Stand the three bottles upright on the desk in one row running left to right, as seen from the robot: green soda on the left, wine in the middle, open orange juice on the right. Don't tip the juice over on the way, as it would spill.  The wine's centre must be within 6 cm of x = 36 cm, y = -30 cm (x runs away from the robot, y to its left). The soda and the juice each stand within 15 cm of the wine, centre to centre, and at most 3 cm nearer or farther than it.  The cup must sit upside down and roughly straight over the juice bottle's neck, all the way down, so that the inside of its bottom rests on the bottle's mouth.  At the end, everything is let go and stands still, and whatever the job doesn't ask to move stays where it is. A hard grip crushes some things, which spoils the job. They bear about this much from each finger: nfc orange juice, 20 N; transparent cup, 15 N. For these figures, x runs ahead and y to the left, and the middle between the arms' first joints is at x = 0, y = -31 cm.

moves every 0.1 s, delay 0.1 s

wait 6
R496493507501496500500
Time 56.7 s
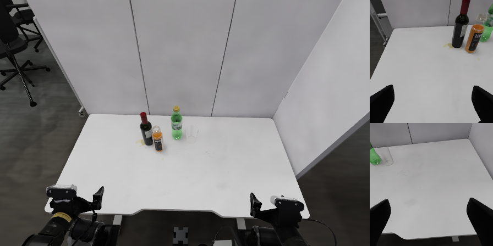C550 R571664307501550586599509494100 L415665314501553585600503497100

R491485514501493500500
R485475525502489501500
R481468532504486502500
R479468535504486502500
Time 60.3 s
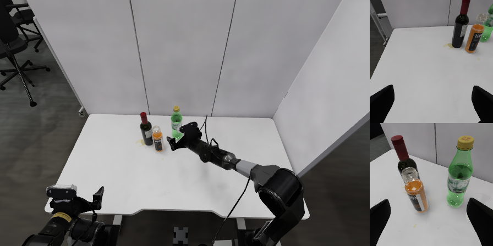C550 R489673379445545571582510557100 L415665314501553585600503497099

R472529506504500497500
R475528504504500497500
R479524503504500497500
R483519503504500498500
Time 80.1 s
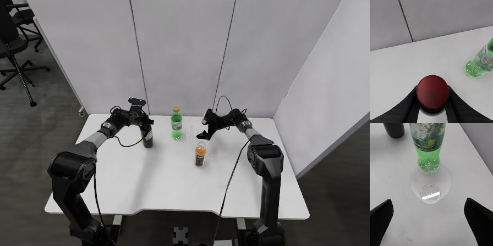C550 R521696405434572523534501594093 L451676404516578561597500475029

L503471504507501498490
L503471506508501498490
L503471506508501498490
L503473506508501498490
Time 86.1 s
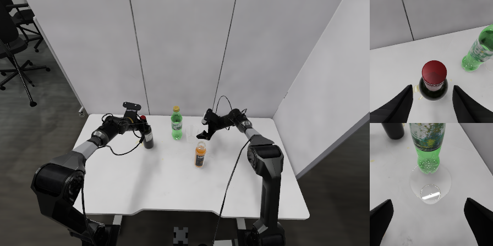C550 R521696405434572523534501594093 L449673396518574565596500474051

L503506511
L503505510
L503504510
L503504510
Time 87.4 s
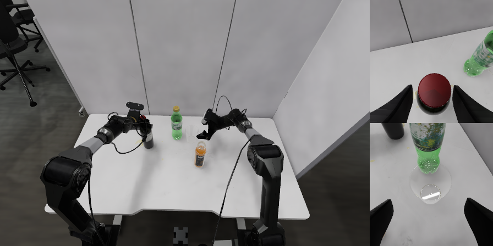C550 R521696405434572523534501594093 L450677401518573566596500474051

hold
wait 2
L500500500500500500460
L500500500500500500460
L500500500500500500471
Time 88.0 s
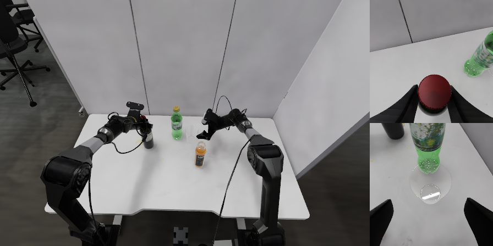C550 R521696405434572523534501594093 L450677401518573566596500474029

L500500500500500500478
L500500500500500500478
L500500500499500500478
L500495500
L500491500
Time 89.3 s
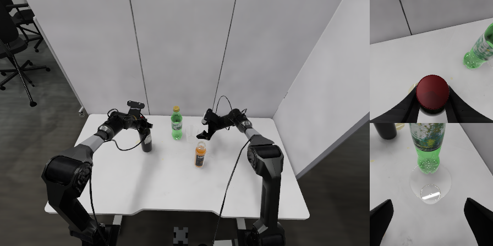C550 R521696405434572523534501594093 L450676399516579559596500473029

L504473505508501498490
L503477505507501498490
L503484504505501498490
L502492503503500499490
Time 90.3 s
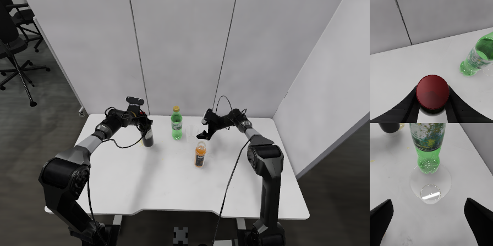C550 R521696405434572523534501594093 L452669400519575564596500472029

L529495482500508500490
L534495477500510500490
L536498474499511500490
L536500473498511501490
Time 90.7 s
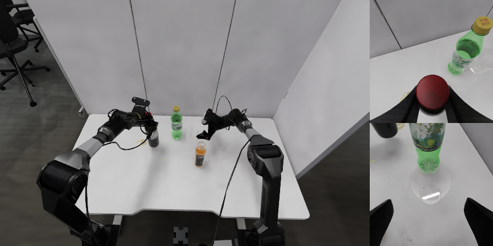C550 R521696405434572523534501594093 L462665394526573564593500463029

L535503473498511501490
L536504473497511501490
L535506472497511502490
L535506473497511502490
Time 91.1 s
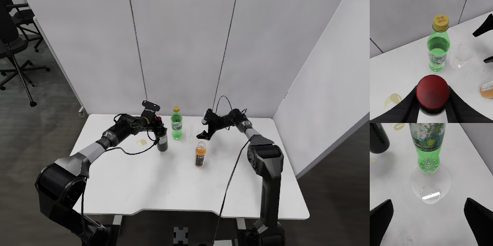C550 R521696405434572523534501594093 L475664386534573560587499451029

L534507472498511502490
L533507473498510502490
L521507481498507502490
L516513486498505501490
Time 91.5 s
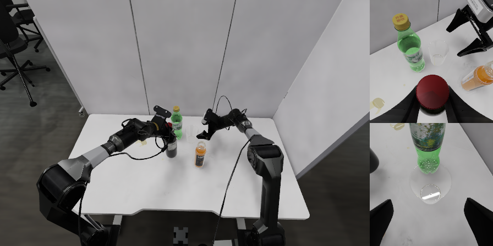C550 R521696405434572523534501594093 L486665378541573555581499441029

L512519489498504502490
L511522490499504502490
L509519491499503501490
L505520495
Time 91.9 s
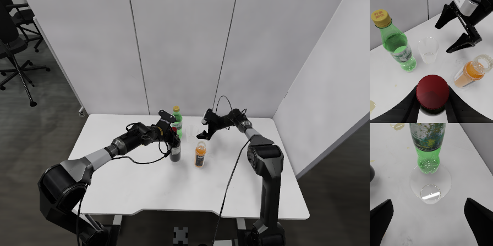C550 R521696405434572523534501594093 L490668374543573553578499438029

L502520498
L501520499
L501519499
L501519499
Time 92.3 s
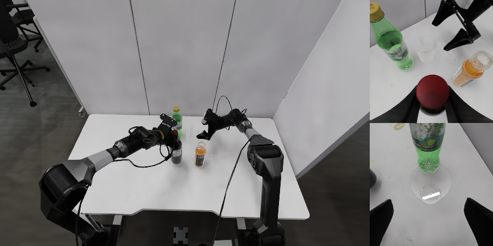C550 R521696405434572523534501594093 L490671374543573553578499438029

L501518499
L501518498499501502490
L500516498
L500513498
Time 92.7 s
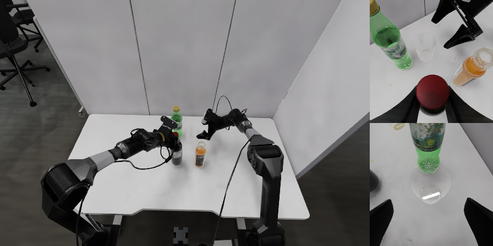C550 R521696405434572523534501594093 L491674374544573553578499438029

L500511499
L500510499
L499509499
L499509499
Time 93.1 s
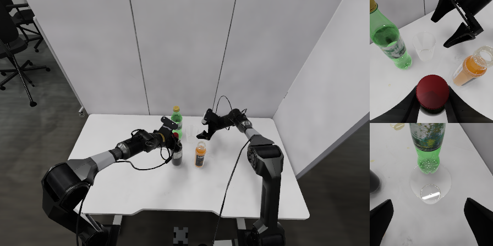C550 R521696405434572523534501594093 L491675374544573553578499437029

L499508499
L499506499
L500503499
hold
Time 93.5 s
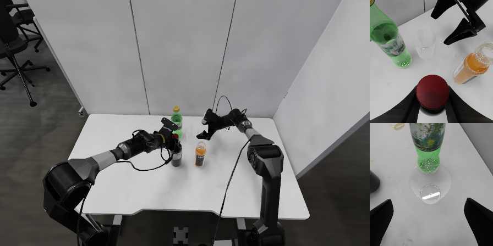C550 R521696405434572523534501594093 L491676374543574552578499437029

hold
hold
hold
L499501500499500500540
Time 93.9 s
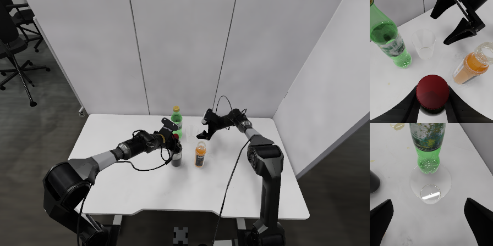C550 R521696405434572523534501594093 L491676373543574552578500437029

L499501500499500500540
L498504499498500501540
L495517495494500504522
L494520494494500505508
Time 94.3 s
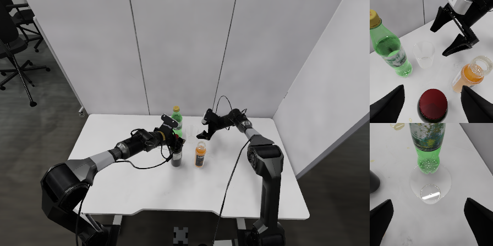C550 R521696405434572523534501594093 L492671375546569556577499437078

L494519494494500505500
L495516495495500504500
L496512497497500503500
L498506498
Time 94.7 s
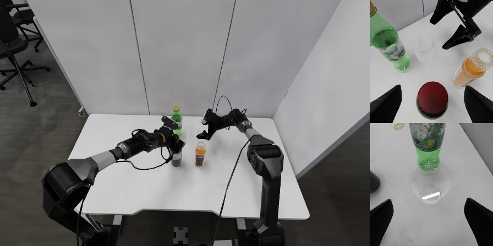C550 R521696405434572523534501594093 L491675374544572553577500437080

L496495495
L493486492
L482470487503498499500
L473456485506497498500
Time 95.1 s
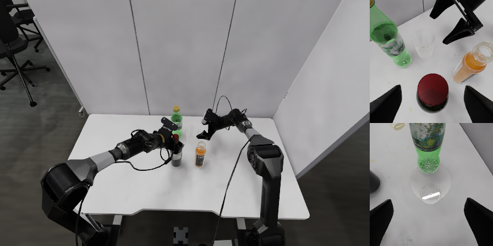C550 R521696405434572523534501594093 L489673371543574552577500437080

L470456499512495497500
L471462514516493497500
L477474528519494497500
L485479536520495496500
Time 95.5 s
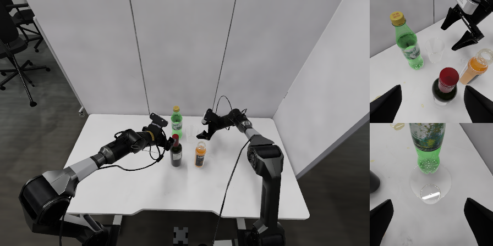C550 R521696405434572523534501594093 L480662374541566564581506442080

L489486540520498495500
L492492541519500495500
L493505538515502495500
L493512535512503496500
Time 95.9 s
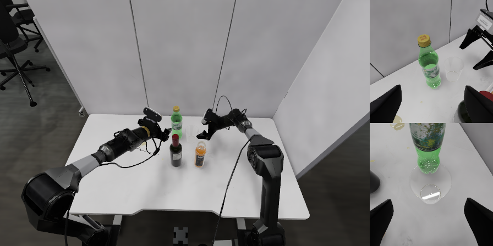C550 R521696405434572523534501594093 L476661387541551576583512446080

L494517532509506497500
L496520529506508497500
L501524526503511494500
L505527524502513493500
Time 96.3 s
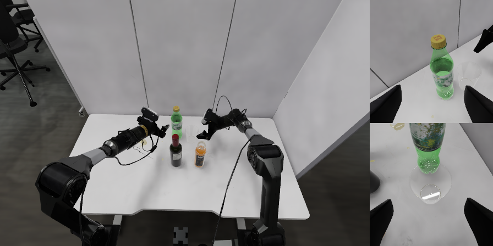C550 R521696405434572523534501594093 L472671397546545576581514443080

L507514515502510494500
L509510512502511493500
L509508510501511493500
L510510509500512492500
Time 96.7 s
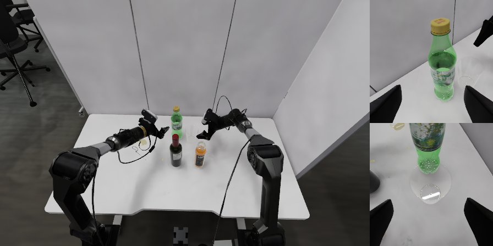C550 R521696405434572523534501594093 L473679402556543571575510435080

L507506506500509494500
L507504503500508495500
L507502502500507495500
L507503501499507495500
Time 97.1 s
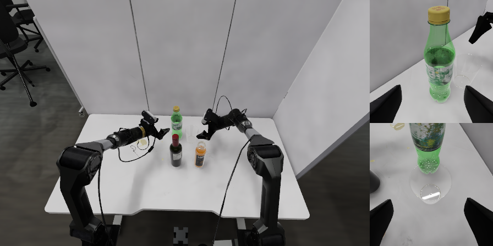C550 R521696405434572523534501594093 L474684403563542565570505429080

L506502501499507495500
L505502501499506496500
L505501501499506496500
L505501501499506496500
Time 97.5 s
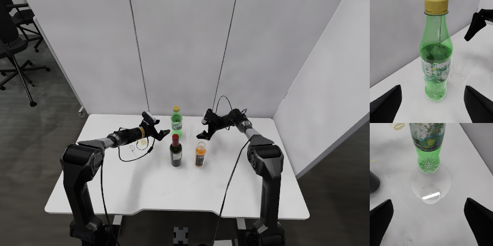C550 R521696405434572523534501594093 L474687403568542560566501425080

L505500501500505496500
L505497501500504497500
L505494500501503497500
L504493500501502498500
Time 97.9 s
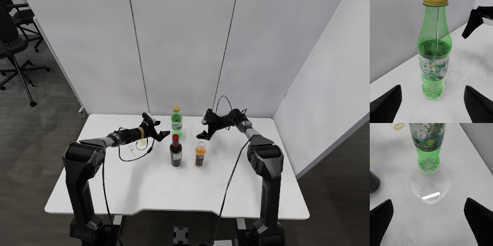C550 R521696405434572523534501594093 L475689403570542558564499423080

L504493500
L503493501
L503494501
L502496500
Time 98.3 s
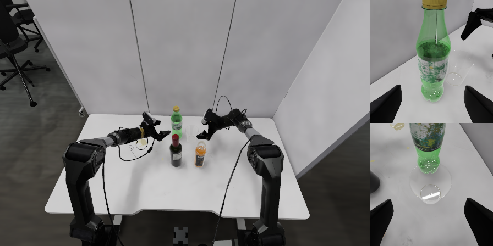C550 R521696405434572523534501594093 L476688404571541557563498422080

L501498500
hold
hold
R494508502499500500495 L510502509
R488516504499500500495 L519504518
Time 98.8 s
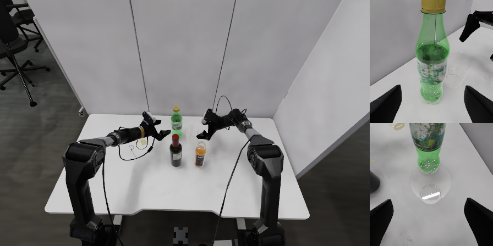C550 R521697405434572523534501594091 L476687404572540557563498422080

R482523507500501500495 L525509523
R479523507500501500495 L525512521
R479520508 L520513517
R486511506 L512510511
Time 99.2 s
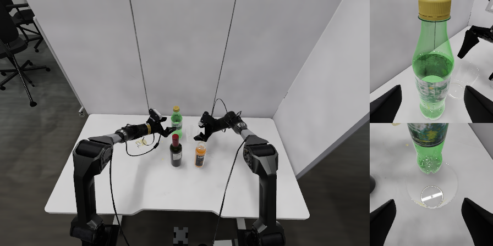C550 R516705406434573521533503594084 L484689411573539556562498421080

R488509506 L509509510
R490507506 L508508509
R489508506 L509508509
R490507505 L508507508
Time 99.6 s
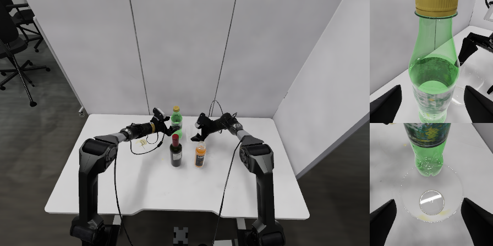C550 R513708407434572521534503594084 L487691414573539556562498422080

R490506505 L507507507
R491505504 L507507507
R491505504 L506507506
R491506504 L506507506
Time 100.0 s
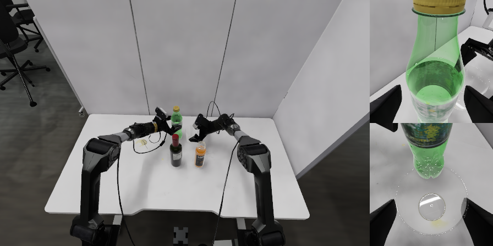C550 R511710408434573521534503594084 L490692416572539557562498422080

R493504504 L504506504
R495501503 L503505502
R497499502 L501504501
R498498502 L501503500
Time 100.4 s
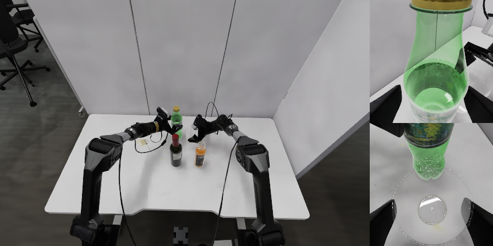C550 R510711408434573521534503594084 L491693417572539557562498422080

R498499502 L500503500
R497499502 L500504500
R498499502 L500503500
R498499501
hold
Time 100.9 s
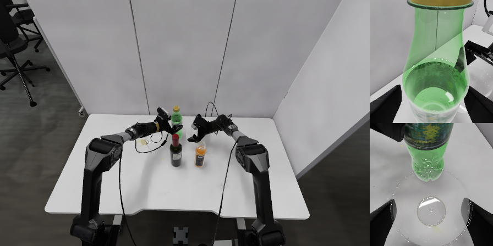C550 R510711409435572522534502594084 L491694417572540557563498422080

hold
hold
hold
L500501500501500500460
L500501500501500500460
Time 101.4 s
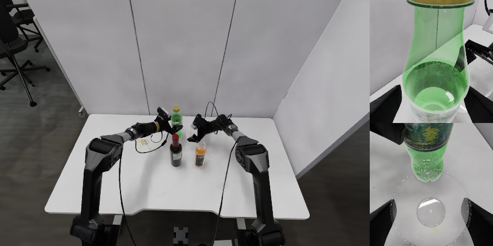C550 R510711409434572522534502594084 L491694417571540557563498422066

L500500500500500500464
L499501500500500500473
L499501500500500500475
L499501500500500500475
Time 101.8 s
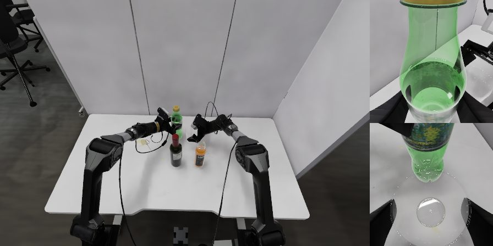C550 R510711409434572522534502594084 L491694417571540557563499422055

L499501500500500500475
L499496500
L499491500
L496480496500499500490
L492469493499498499490
L493470494
L497472498502499498490
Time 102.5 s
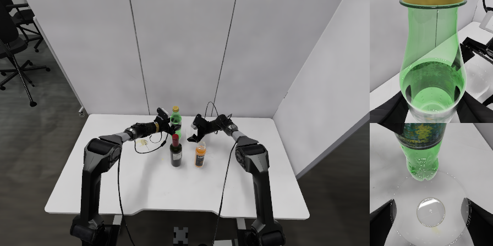C550 R510711409434572522534502594084 L489693414570545556564497423055

L501471502504500497490
L502472502505500497490
L502471502505500497490
L502471503505501497490
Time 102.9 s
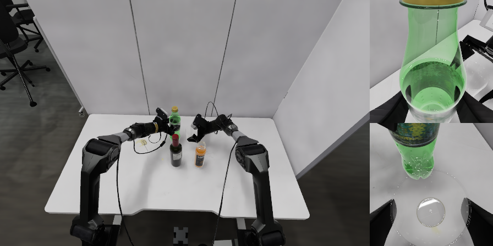C550 R510711409434572522534502594084 L489693414569545557565497424055

L503474503505501497490
L503479502504501497490
L503485502503501498490
L503491501
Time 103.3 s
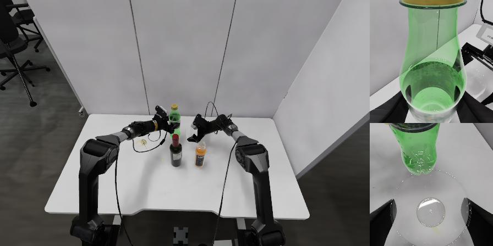C550 R510711409434572522534502594084 L489688415569542558565499424055

L503495501
L502498500
hold
hold
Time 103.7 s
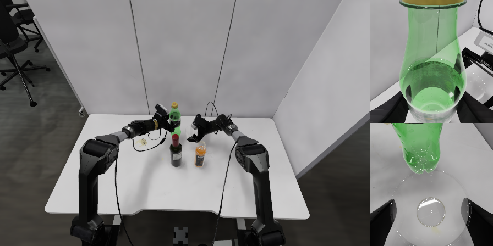C550 R510711409434572522534502594084 L489686415570541558564499423055

hold
R500500500500500501495
R500500500500500501495
R500500500500500500495
R501501500500500500495
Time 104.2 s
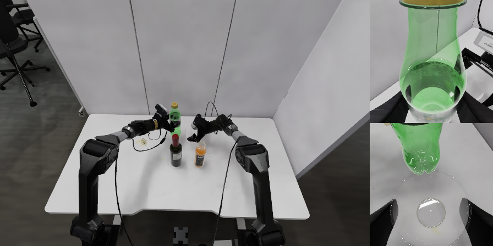C550 R509711409434572522535503594080 L489686415570541558564499423055

R501501499500500500495
R501501500500500500495
R501501500500500500495
R501501500500500500495
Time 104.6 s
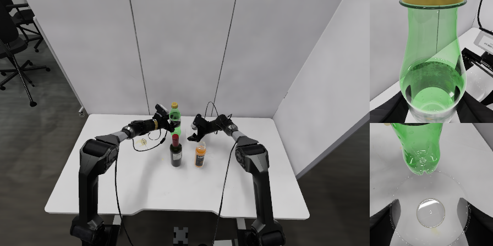C550 R509711409434572522535502594072 L489686415570541558564499423055

R501501499500500500495
hold
hold
R500499500500500500507 L492499492500497500490
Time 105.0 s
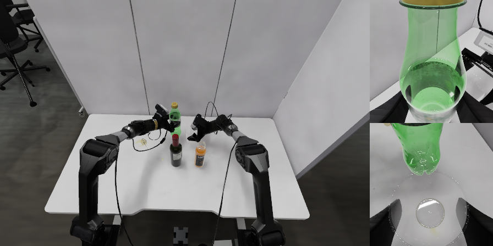C550 R509711409434571523535502594071 L489686415570541558564499423055

R500498499 L483497484500495500490
R500497500 L475496475500492500490
R501495500 L470496472500490500490
R501493500 L469497469500488501490
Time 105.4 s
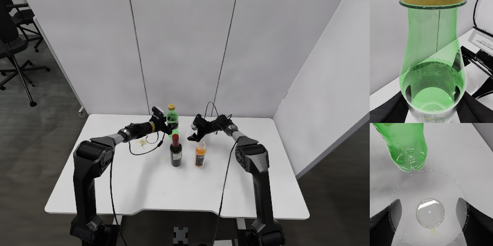C550 R509711409434571523535502594071 L484684408567540562569497427055

R500492500 L470499468500488501490
R500490500 L472501466500487502490
R500488501 L474502464500488501490
R500486501 L477503461500488501490
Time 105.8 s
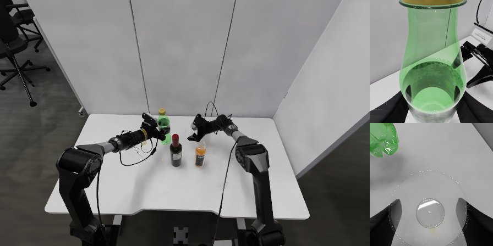C550 R509711409434572523535503594071 L473682398557541571579498438055

R500484501500500500500 L480504460500489501490
R499482501 L482504459500490501490
R499482501500500501500 L483505460500490501490
R499484500 L489505472500494501490
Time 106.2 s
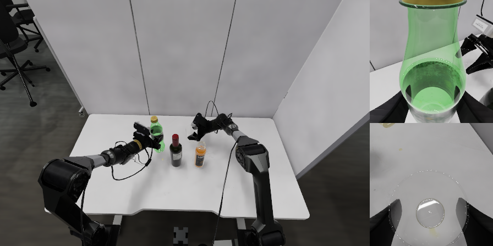C550 R510709409434572523536503593071 L466682385547541578586498449055

R499485500 L492511478501495501490
R499484500 L494515481501496501490
R499484500501500501500 L494516481501496501490
R499485500 L496512486
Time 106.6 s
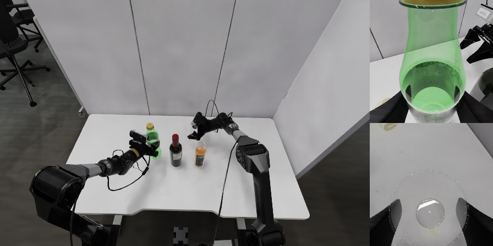C550 R509707409434572523537504593071 L463686378541543580589498455055

R499486500 L498511491
R499488499 L500510495503501501490
R499489499 L501512496503501501490
R499489499 L502515496
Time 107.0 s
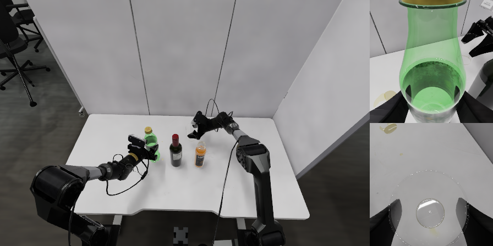C550 R509706410434571524537504593071 L462688377540541582590498457055

R499489499500500501500 L501516495
R499489499 L501515495
R499488498 L501515494
R499489498 L501513495
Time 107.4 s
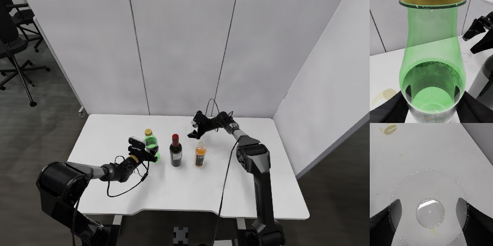C550 R509705410434571524538504593071 L462691376540541582590498457055

R499490498 L501510495
R499491498 L502507496
R499492498 L502506496
R499493498 L502506496
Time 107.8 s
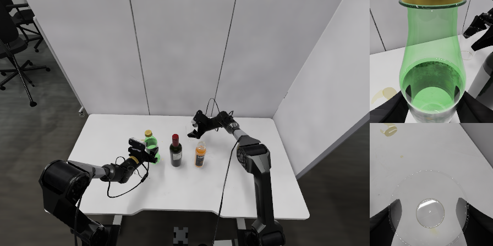C550 R509704410434571524538504593071 L462692376540541582590498457055

R500495500 L502506496
R500497500 L501506496
L501504497
L500502499
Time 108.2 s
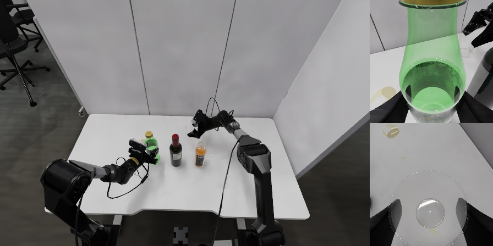C550 R509703409433571523537504593071 L462693375540541582590500456055

hold
hold
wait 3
L500500500500500500540
L500500500500499500540
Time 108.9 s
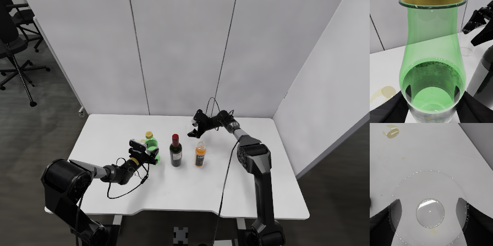C550 R509703409433571524537504593071 L462693375541540582590500456063

L500501500499499500535
L499509497496500502515
L498512496495500502500
L498511496495500502500
